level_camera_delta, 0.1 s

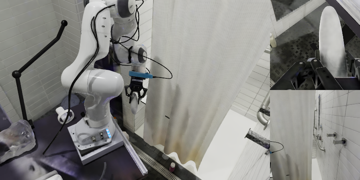R -5 938 854, -12 64 -76, -99 -16 2, 42. Camera 1370, 0 70 72, 100 0 0

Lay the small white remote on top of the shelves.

R486502542501482497460
